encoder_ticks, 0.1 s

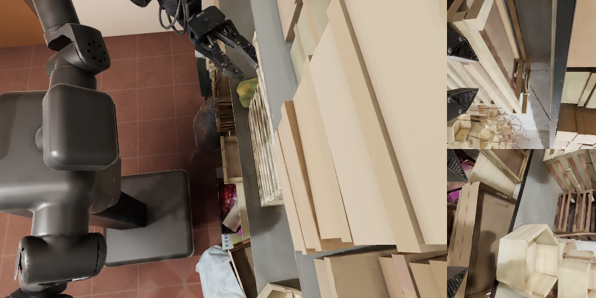R joints 33 -7 -58 -138 -4 40 74, 271 -433 56, 75 32 -57, 38 -92 -1, 103. L joints -35 117 -21 -142 111 -7 -16, 413 127 431, 59 -80 -11, -81 -59 -1, 37. Camera 323 -239 950, 3 33 -94, 99 -10 0
2428,1972,1389,473,2005,2507,2893,103,1651,3384,1806,438,3312,1973,1863,37

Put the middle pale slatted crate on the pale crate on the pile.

2428,1972,1389,473,2005,2507,2893,103,1690,3357,1828,466,3300,1971,1867,38
